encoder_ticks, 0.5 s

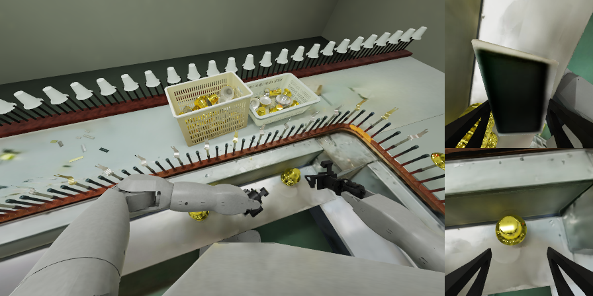R joints 32 -60 2 108 -58 -26 -8, 429 -433 221, 63 12 -77, 17 -99 -1, 79. L joints 45 25 -102 -102 94 49 -51, 301 -86 134, 10 -13 -99, -84 -54 -2, 78. Torso joints -155. Base. Head 0 58. Camera 160 61 945, 53 0 -85, 0 -100 0
2417,1368,2073,3278,1387,1756,1954,79,2561,2328,886,893,3113,2600,1464,78,-155,0,0,2048,2048,2709

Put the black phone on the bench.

2417,1368,2073,3278,1387,1756,1954,80,2518,2240,870,1091,3076,2646,1540,60,-155,0,0,2048,2048,2709
